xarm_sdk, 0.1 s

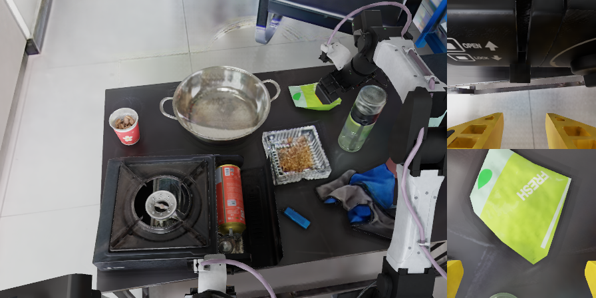R 527 -359 107, 36 8 -93, 41 -91 8, 94. L 90 55 24, 57 -9 -82, -13 -99 1, 32. Camera -88 66 826, 55 -10 -83, -18 -98 0
right.set_servo_cartesian([527.0, -359.3, 106.7, 175.2, -21.3, 26.0])
right.set_gripper_position(850)
left.set_servo_cartesian([89.6, 55.4, 24.2, 179.0, -35.4, -6.7])
left.set_gripper_position(286)

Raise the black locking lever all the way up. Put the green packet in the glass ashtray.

right.set_servo_cartesian([535.7, -361.3, 112.5, 175.3, -23.3, 26.4])
left.set_servo_cartesian([94.1, 57.2, 24.0, 180.0, -36.6, -7.5])
left.set_gripper_position(280)
